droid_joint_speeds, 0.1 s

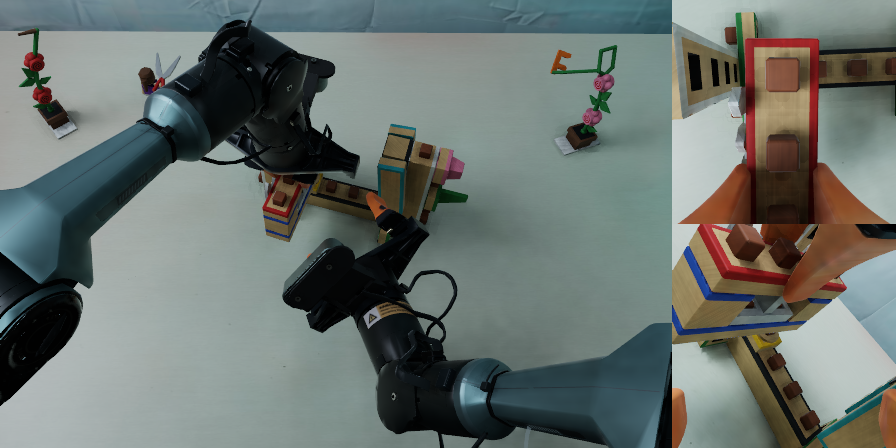R joints 64 101 -33 63 -52 -65, 295 -34 119, 90 24 -37, 43 -67 60, 97. L joints -38 116 -101 1 67 -17, 372 27 140, 20 -9 -98, -34 -94 1, 31. Camera -11 -3 706, 48 -3 -88, -2 -100 2

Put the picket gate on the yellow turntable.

[-0.01, 0.00, 0.00, -0.01, 0.00, 0.00, 0.02, -0.01, -0.03, 0.13, 0.06, -0.18, -0.08, 1.00]
